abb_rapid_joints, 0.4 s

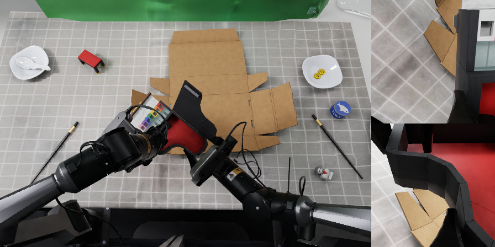R joints 74 73 -26 64 -34 -63, 193 -11 167, 68 62 -38, 72 -64 26, 55. L joints -57 72 -62 10 65 -104, 184 91 181, 29 -17 -94, 67 -67 32, 30. Camera 2 2 856, 34 2 -94, 2 -100 -2
T_ROB_R: MoveAbsJ [74.2,72.7,-26.4,63.8,-34.5,-63.0], vmax, fine, tool0;
T_ROB_R: g_MoveTo 55.1;
T_ROB_L: MoveAbsJ [-57.4,72.4,-61.5,9.7,65.4,-104.4], vmax, fine, tool0;
T_ROB_L: g_MoveTo 29.9;

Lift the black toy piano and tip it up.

T_ROB_R: MoveAbsJ [74.1,72.7,-25.9,63.4,-36.5,-61.9], vmax, fine, tool0;
T_ROB_R: g_MoveTo 40.3;
T_ROB_L: MoveAbsJ [-57.5,71.4,-61.9,9.1,66.3,-105.2], vmax, fine, tool0;
